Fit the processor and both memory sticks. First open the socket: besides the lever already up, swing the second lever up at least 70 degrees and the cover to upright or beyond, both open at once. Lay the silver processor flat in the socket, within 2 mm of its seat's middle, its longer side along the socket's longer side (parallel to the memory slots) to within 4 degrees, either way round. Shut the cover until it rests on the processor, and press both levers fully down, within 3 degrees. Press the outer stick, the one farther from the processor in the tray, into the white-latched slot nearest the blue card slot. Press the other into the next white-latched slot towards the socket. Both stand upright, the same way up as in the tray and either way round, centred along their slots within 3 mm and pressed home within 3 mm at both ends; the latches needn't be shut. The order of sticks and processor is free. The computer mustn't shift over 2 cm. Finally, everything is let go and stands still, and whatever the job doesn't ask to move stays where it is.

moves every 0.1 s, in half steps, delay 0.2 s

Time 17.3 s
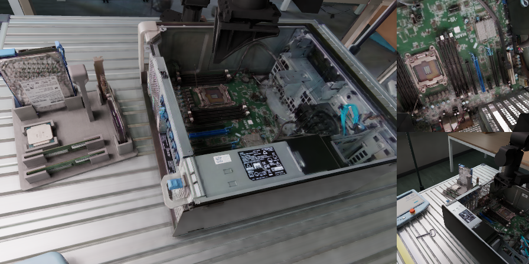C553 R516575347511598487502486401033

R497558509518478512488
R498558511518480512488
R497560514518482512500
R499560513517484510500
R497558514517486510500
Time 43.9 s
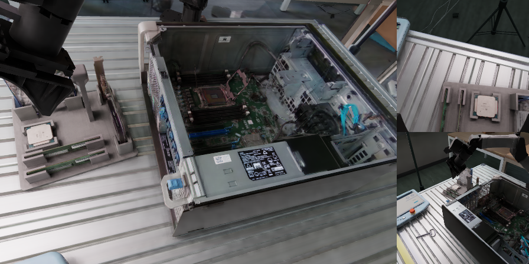C553 R445587315451579462447508584044

R468556517507512496500
R472556519507510496500
R470558520509508496500
R475558524511506495500
R478556522511506495500
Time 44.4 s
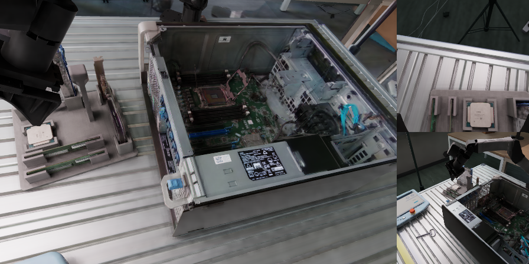C553 R440595316450580467453507588044

R480550521509506496500
R482544519507506496500
R480542521507506496500
R481546522508506494500
R483546521508504494500
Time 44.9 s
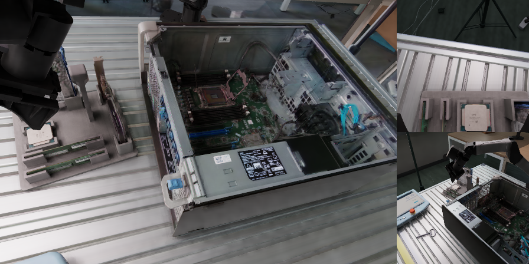C553 R438599317450581470455506589044

R486542519508504494500
R490536517507502496500
R491530516505502497500
R491528516505502497500
R490528517505502497500
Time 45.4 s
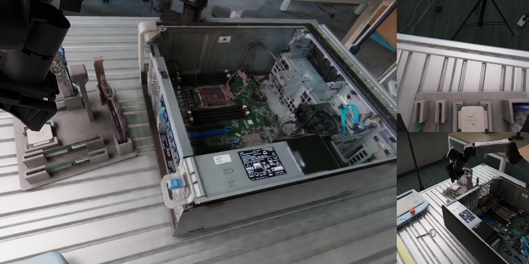C553 R437601317450582471456505590044

R490520514
R494514509
R499508503
R504504499
R505498497
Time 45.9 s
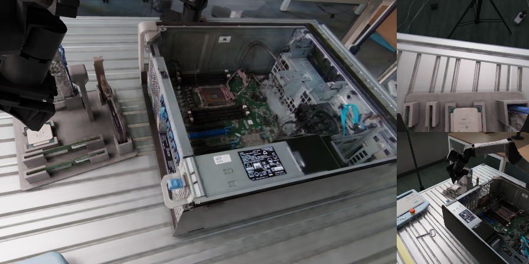C553 R435605320451583474458503590044

R505498497
R503498498
R503498498
R503498498
R503496498
R502496499
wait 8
R492506496501498502500
R486514493502496503500
R481520489502494503500
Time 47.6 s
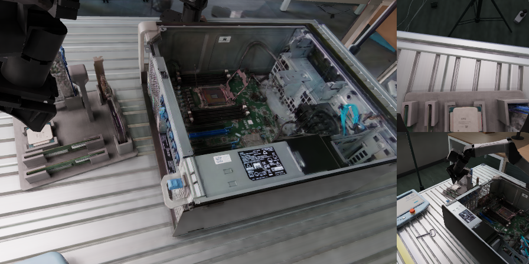C553 R435605320451583474457503590044

R478524488502494503500
R481518489
R483516492
R484514494
R486518497501502502500
